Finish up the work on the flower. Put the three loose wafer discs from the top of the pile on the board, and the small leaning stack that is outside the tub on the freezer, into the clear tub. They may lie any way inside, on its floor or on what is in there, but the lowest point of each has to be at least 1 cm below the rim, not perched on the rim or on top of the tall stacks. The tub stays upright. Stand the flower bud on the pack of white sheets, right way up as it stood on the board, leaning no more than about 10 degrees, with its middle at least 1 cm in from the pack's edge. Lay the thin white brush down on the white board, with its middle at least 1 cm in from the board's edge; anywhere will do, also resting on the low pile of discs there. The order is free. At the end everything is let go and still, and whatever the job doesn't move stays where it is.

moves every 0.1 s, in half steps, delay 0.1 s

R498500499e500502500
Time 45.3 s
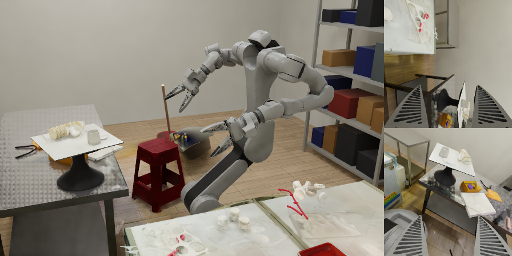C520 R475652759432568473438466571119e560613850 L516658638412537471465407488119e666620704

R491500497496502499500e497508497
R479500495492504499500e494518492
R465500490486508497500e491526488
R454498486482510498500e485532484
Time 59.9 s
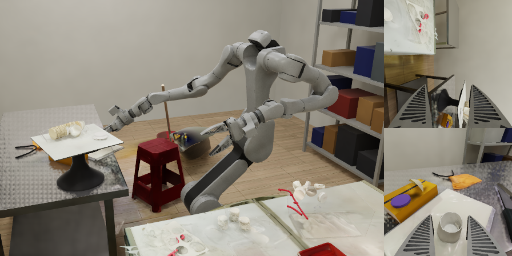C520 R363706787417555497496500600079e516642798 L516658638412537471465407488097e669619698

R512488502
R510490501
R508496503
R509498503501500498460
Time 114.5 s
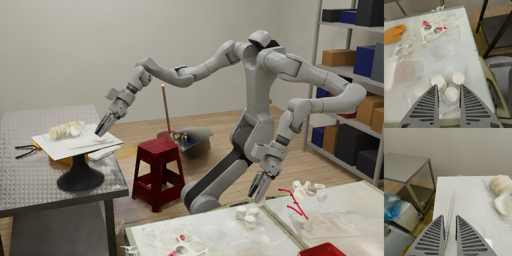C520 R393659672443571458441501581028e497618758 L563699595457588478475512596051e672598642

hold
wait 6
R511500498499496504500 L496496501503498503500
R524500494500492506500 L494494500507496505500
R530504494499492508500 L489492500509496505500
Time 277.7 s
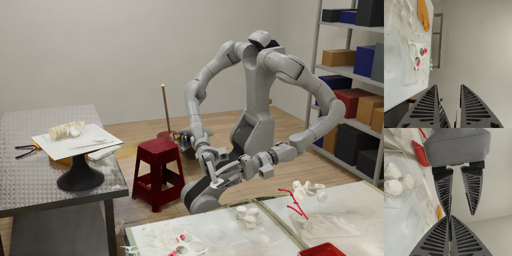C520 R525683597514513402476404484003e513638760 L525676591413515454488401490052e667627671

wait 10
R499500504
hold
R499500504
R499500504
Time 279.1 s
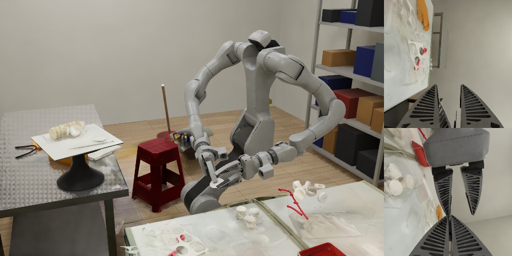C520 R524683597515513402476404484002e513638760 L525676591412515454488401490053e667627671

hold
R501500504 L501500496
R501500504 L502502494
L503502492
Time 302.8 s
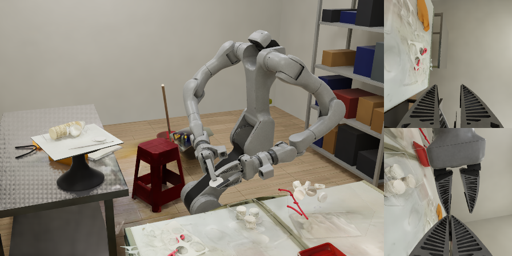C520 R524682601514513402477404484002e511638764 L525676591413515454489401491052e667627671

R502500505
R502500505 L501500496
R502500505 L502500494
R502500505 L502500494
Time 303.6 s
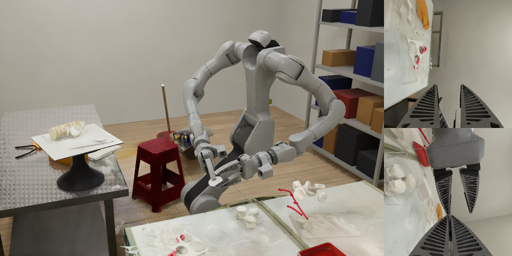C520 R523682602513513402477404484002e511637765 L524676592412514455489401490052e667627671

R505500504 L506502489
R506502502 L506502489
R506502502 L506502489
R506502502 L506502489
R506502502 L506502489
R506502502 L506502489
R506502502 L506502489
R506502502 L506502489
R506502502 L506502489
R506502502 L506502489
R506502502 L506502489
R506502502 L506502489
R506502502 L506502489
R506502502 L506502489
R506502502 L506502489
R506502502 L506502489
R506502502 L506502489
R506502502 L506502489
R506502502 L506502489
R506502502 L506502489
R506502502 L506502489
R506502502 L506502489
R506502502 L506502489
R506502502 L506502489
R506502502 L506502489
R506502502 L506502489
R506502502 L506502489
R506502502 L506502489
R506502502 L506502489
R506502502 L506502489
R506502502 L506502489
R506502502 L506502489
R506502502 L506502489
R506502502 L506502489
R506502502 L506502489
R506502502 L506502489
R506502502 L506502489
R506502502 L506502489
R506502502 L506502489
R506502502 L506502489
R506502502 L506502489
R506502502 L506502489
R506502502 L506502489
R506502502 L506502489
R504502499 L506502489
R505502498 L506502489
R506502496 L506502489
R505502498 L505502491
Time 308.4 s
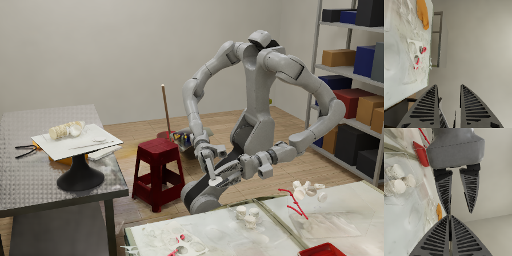C520 R523682601514513402477404484002e511637765 L525676591412514454489401491052e667627671

R505502498 L505502493
R503504497 L502502494
R504504495 L501502496
R503502497
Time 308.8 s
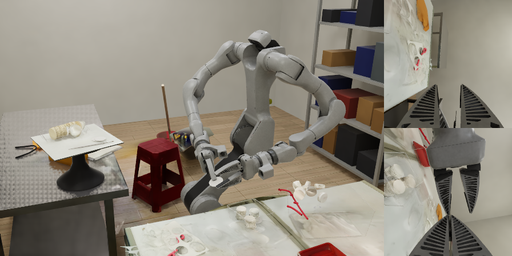C520 R524682600514513402477404484002e511637764 L525676591413514454489401491052e667627671

R501502498
R499502497
R497502497
R495502496
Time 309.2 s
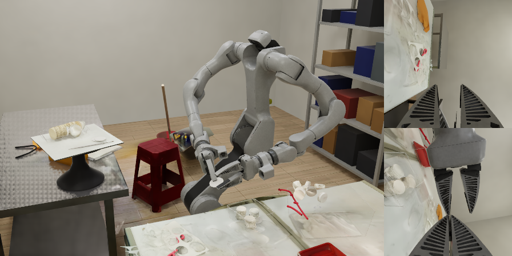C520 R524683600514513402477404484002e511637763 L526676590413515453488401491052e667627671

R494502498 L497498503
R494500500 L496498505
R494500500 L496498505
R494500500 L496498505
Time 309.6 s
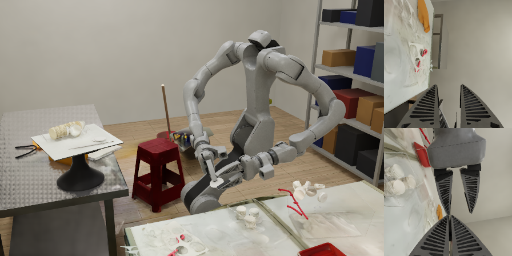C520 R524683600515513402477404484002e511637762 L526676590413515453488401491052e667627671

R494500500 L498498506
R494502500 L499498504
R494502500 L499498504
R494502500 L499498504
R494502500 L499498504
R494502500 L499498504
R494502500 L499498504
R494502500 L499498504
R494502500 L499498504
R494502500 L499498504
R495502502 L499498504
R494500504 L499498504
R494500504 L499498504
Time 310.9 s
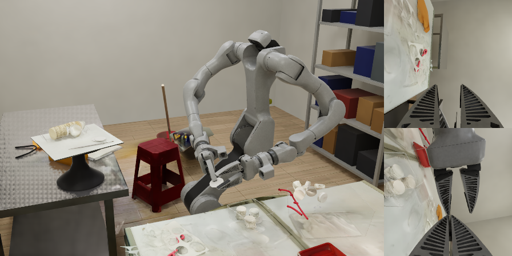C520 R524683600515513402477404484002e511637763 L525676590413515453488401491052e667627671

R495500502
R494500504
R494502504
R496502505
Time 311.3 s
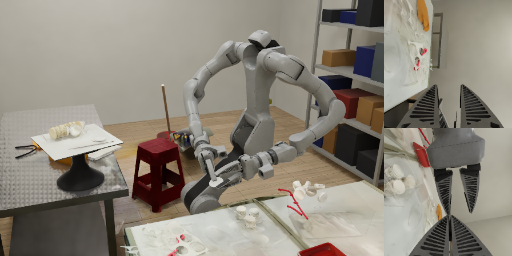C520 R524682600515513402477404484002e511637763 L525676591413515454488401491052e667627671

R496502505
R496502505
R496502505 L501502496
R495502507 L504502495
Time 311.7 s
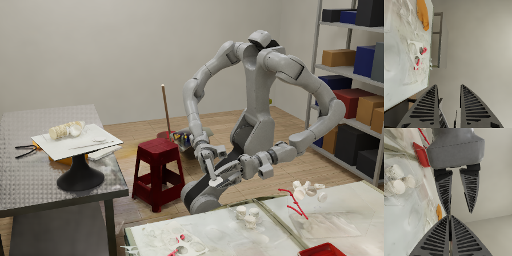C520 R524682601514513402477404484002e511637764 L525676591412514454489401491052e667627671

R496502505 L504502495
R499504504 L505502493
R499504504 L505502493
R499504504 L505502493
R499504502 L505504491
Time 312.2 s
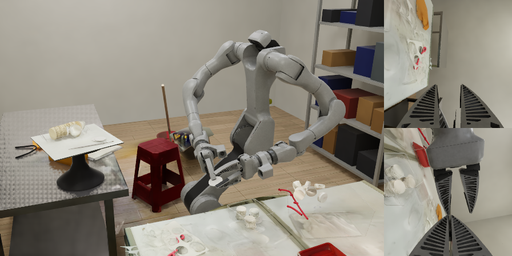C520 R523682601514513402476404484002e511637764 L525675592412514454489401491052e667627671

R499504502 L505504491
R499504502 L505504491
R499504502 L505504493
R499504502 L505504493
R499504502 L505504493
R499504502 L505504493
R499504502 L505504493
R499504502 L505502493
R499504502 L505502493
R499504502 L505504493
R499504502 L505504493
R499504502 L505502493
R499504502 L505502493
R499504502 L505504493
R499504502 L505504493
R499504502 L505502493
R499504502 L505502493
R499504502 L505504493
R499504502 L505504493
R499504502 L505502493
R499504502 L505502493
R499504502 L505504493
R499504502 L505504493
R499504502 L505502493
R499504502 L505502493
R499504502 L505502493
R499504502 L505504493
R499504502 L505504493
R499504502 L505502493
R499504502 L505502493
R499504502 L505502493
R499504502 L505504493
R499504502 L505504493
R499504502 L505502493
R499504502 L505502493
R499504502 L505502493
R499504502 L505504493
R499504502 L505504493
R499504502 L505502493
R499504502 L505502493
R499504502 L505502493
R499504497 L505504493
R499506496 L505504493
R499506497 L504502495
R498504499500500500514 L501502496
R497504501500500500508
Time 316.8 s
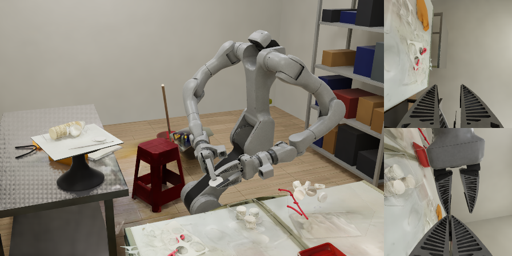C520 R524682601515513402477404484004e511637764 L525676591413514454489401491052e667627671

R497504501500500500505
L497500503
L499500504
L499500504
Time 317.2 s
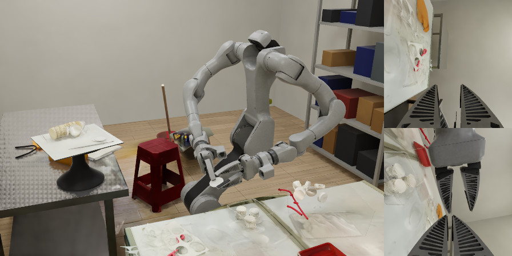C520 R523683601514513402477404484010e511637763 L526676590413515453488401491052e667627671

R501500496 L497500503
R502500494
R503500492
R503498492
R502498494
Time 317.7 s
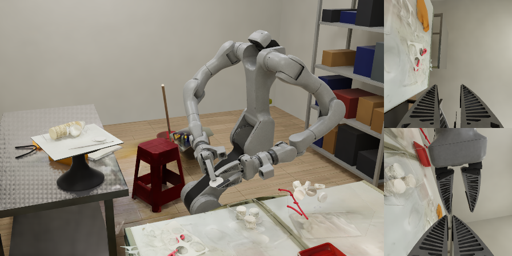C520 R524683600515513402477404484010e512637763 L525676590413515453488401491052e667627671

R500498494
R500500494
R500500494
R500498494
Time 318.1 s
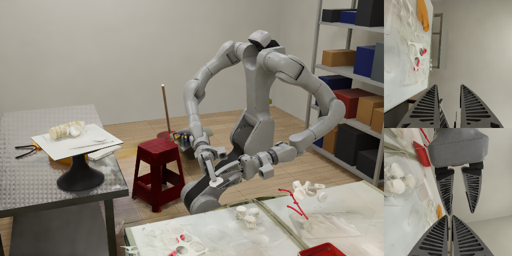C520 R524683599515513402477404484010e512638762 L525676590413515453488401491052e667627671

R500498494
R500498494
R500498494
R500498494
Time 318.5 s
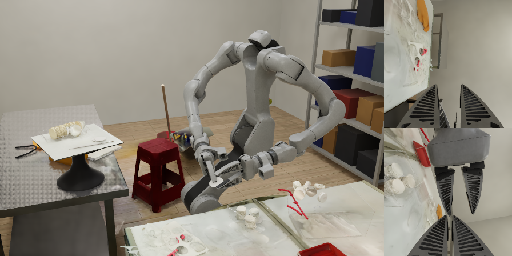C520 R524683598515513402477404484010e513638761 L525676590413515453488401491052e667627671

R500498494
R499498496
R499496496501500498490
R499496497501500498490
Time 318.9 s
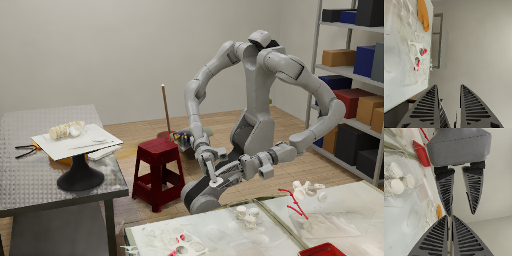C520 R524683597515513402477404484003e513638760 L525676590413515454488401490052e667627671

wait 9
R499500502
R499498504
hold
hold
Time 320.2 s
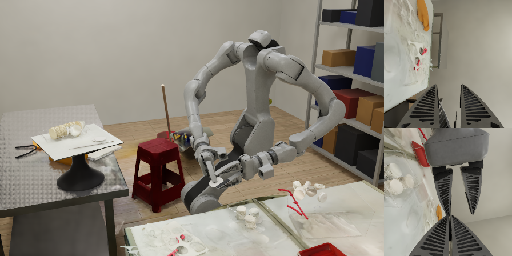C520 R524683598515513402476404484002e513638760 L525676591412515454489401491052e667627671

R501500504
R501500504
R501500504 L503502497
R501500504 L504502495
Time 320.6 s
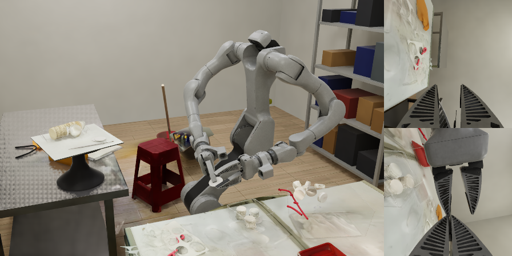C520 R524683598514513402476404484002e512638761 L525676591412514454489401491052e667627671

R501502504 L504502495
R502502505 L505504493
R502502507 L506504494
R502502505 L507504492
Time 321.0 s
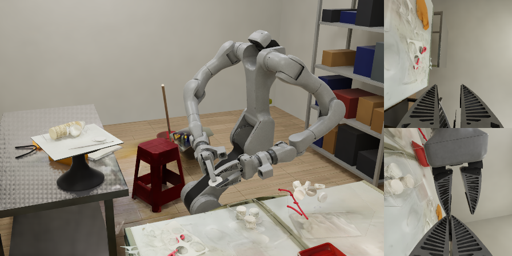C520 R523682599514513402476404484002e512637762 L524676592412514455489401490052e667627671

R503502503 L508504490
R504502501 L508504490
R504502501 L508504490
R504502501 L508504490
R504502501 L508504490
R504502501 L508504490
R504502501 L508504490
R504502501 L508504490
R504502501 L508504490
R504502501 L508504490
R504502501 L508504490
R504502501 L508504490
R504502501 L508504490
R504502501 L508504490
R504502501 L508504490
R504504501 L507504492
R504504501 L507504492
R503502503 L508504490
R503504503 L507504492
R504504501 L507504492
R504504501 L508504490
R504504501 L508504490
R504504501 L507504492
R504504501 L507504492
R504504501 L507504492
R503504503 L507504492
R503504503 L507504492
R504504501 L507504492
R504504501 L507504492
R504504501 L507504492
R504504501 L507504492
R503504503 L507504492
R503504503 L507504492
R504504501 L507504492
R504504501 L507504492
R504504501 L507504492
R503504503 L507504492
R503504503 L507504492
R504504501 L507504492
R504504501 L507504492
R504504501 L507504492
R504504501 L507504492
R504504501 L507504492
R504504501 L507504492
R503504503 L507504492
R503504503 L507504492
R504504501 L507504492
R504504501 L507504492
R504504501 L507504492
R502504501 L507504492
R504504501 L507504492
R503504503 L507504492
R503504503 L506504494
R503504503 L506504494
R504504501 L507504492
R504506501 L507504492
R503508503 L507504492
R503506503 L507506492
R503506503 L506506494
R503506503 L506504494
R502506505 L506504494
R502506505 L506504494
R502506505 L506504494
R502506505 L507504492
R502506505 L507504492
R503504503 L507504492
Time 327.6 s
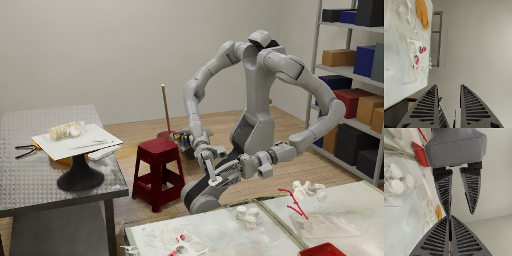C520 R524682600515513402476404484002e511637762 L525676592412514455489401490052e667627671

R501506503 L507504492
R503506503 L507504492
R503506503 L507504492
R503506503 L507504492
R503506503 L507504492
R501506503 L507504492
R501506503 L505504491
R503506503 L505504491
R501504503 L507504492
R501504503 L507504492
R501504503 L505504491
R501504503 L505504493
R501504503 L505504493
R501506503 L505502493
R501506503 L505502491
R501504503 L505504491
R501504503 L505504493
R501504503 L505502493
R501504503 L505502491
R501504503 L505502491
R501504503 L505502493
R501504503 L505502493
R501504503 L505502491
R501504503 L505502491
R501504503 L505502493
R501504503 L505502493
R501504503 L505502491
R501504503 L505502491
R501504503 L505502493
R501504503 L505502493
R501504503 L505502493
R501504503 L505502491
R501504503 L505502491
R501504503 L505502493
R501504503 L505502493
R501504503 L505502493
R501504503 L505502493
R501504503 L505502493
R501504503 L505502493
R501504503 L505502493
R501504503 L505502493
R501504503 L505502493
R501504503 L505502493
R501504503 L505502493
R501504503 L505502493
R501504503 L505502493
R501504503 L505502493
R501504503 L505502493
R502504501 L505502493
R502504501 L505502493
R501504503 L505502493
R501504503 L505502493
R501504503 L505502493
R501504503 L505502493
R502504501 L505502493
R502504501 L505502493
R501504503 L505502493
R501504503 L505502493
R501504503 L505502493
R501504503 L505502493
R501504503 L505502493
R501504503 L505502493
R501504503 L505502493
R501504503 L505502493
R501504503 L505502493
R501504504 L505502493
R501504504 L505502493
R501504504 L506502494
R501504504 L507502492
R501504504 L505504491
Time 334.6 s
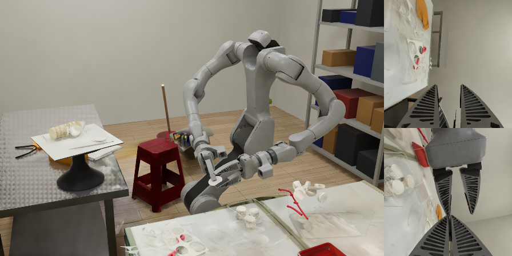C520 R524682600515512402476404484002e511637763 L524675592412514455489401490052e667627671

R501504503 L505504491
R501504503 L507504492
R501504503 L507504492
R501506503 L505504491
R501506503 L505504491
R501504503 L507504492
R501504503 L507504492
R501506503 L505504491
R501506503 L505504491
R501506503 L507504492
R501506503 L507504492
R501506503 L505504491
R501506503 L505504491
R501506503 L507504492
R501506503 L507504492
R501506503 L505504491
R501506503 L505504491
R501506503 L507504492
R501506503 L507504492
R501504503 L505504491
R501506503 L505504491
R501506503 L507504492
R501506503 L507504492
R501506503 L505504491
R501504503 L505504491
R501504503 L505504491
R501506503 L505504491
R501506503 L507504492
R501504503 L505502491
R501504503 L505502491
R501506503 L505504491
R501504503 L505504491
R501504503 L505502491
R501504503 L505502491
R501504503 L505502491
R501504503 L505502491
R501504503 L505502491
R501504503 L507502492
R501504503 L507502492
R501504503 L505502491
R501504503 L505504491
R501504503 L507504492
R501504503 L507502492
R501504503 L505502491
R499506502 L505504491
R499506502 L507504492
R501504503 L507502492
R501504503 L505502491
R499504502 L505502491
R499504502 L505502491
R501504503 L505502491
R501504503 L505502491
R499504502 L505502491
R499504502 L505502491
R501504503 L505502491
R501504503 L505502491
R499504502 L505502491
R500504500 L505502491
R499504502 L505502491
R499504502 L505502491
R499504502 L505502493
R499504502 L505502493
R499504502 L505502491
R501504503 L505502491
R501504503 L505502493
R499504504 L505504493
R501504504 L505504491
R501504504 L505502491
R501504504 L507502492
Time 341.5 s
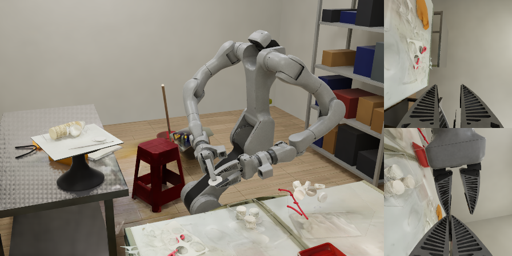C520 R524682600515513402476404484002e511637763 L524676592412514455489401490052e667627671

R501504504 L507504492
R501504504 L507504492
R501504503 L508504490
R501504503 L508504490
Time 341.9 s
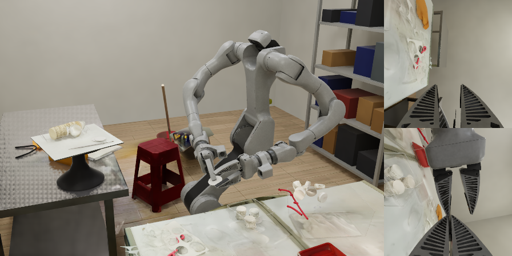C520 R524682601515512402476404484002e511637763 L524675592412514455489401491052e667627671

R501504503 L508504490
R501506503 L508504490
R501506503 L508504490
R501506503 L508504490
R501506503 L508504490
R501506503 L508504490
R501506503 L508504490
R501506503 L508504490
R501504503 L508504490
R501504503 L508504490
R501506503 L508504490
R501506503 L508504490
R501506503 L508504490
R501506503 L508504490
R501506503 L508504490
R501506503 L508504490
R501506503 L508504490
R501506503 L508504490
R501506503 L508504490
R501506503 L508504490
R501506503 L508504490
R501506503 L508504490
R501506503 L508504490
R501506503 L508504490
R501506503 L508504490
R501506503 L508504490
R501506503 L508504490
R501506503 L508504490
R501506503 L508504490
R501506503 L508504490
R501506503 L508504490
R499504502 L507504492
R499504502 L507504492
R499504502 L505504491
R499504502 L505504493
L505504493
L504502495
L504502495
L504502495
L503502497
hold
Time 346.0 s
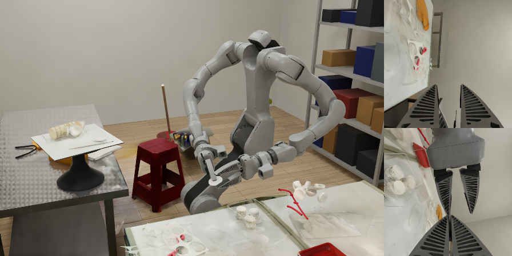C520 R524682601515513402476404484002e511637764 L525676591412514454489401491052e667627671

hold
L498502506
L498502506
L498502506
L498502506
L499502504
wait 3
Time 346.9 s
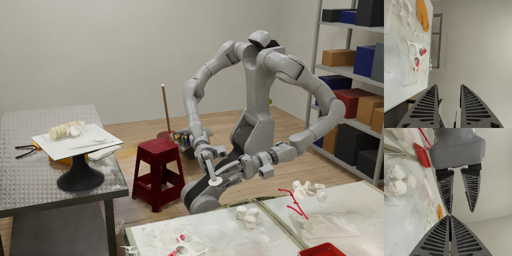C520 R524683601515513402476404484002e511637764 L525676590413514453489401491052e668626671

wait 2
L514512507505500491500
L531524513508500484500
L538528518509500482500
L538526520509500482500
L520512526506498489500
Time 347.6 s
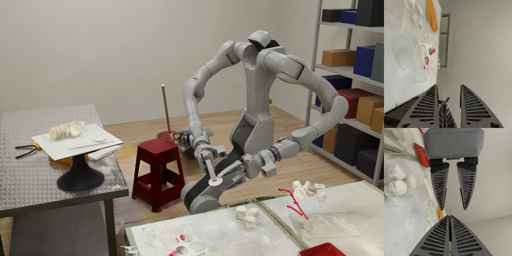C520 R524683601515513402476404484002e511637764 L531681595415528456477404485052e670623673

L505502527
L498500525
L500500511
L501498509498500499464
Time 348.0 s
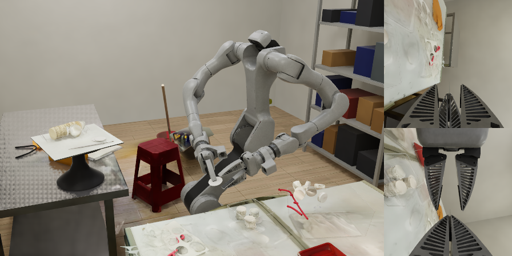C520 R524683601515513402476404484002e511637764 L531681600415529456476404483052e672621676

L499500510498500499464
L498498512498500499482
L499496508
L500498506
